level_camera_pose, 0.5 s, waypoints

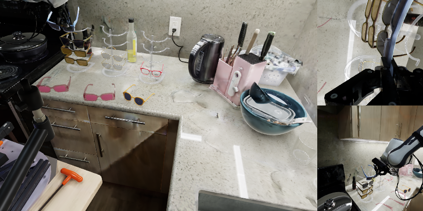R -419 344 1014, 7 89 45, 0 -45 89, 7. Camera 613, 3 63 78, 100 -5 0
R395586503507589545500455589007

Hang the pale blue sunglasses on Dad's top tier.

R397588515506590543500457590000
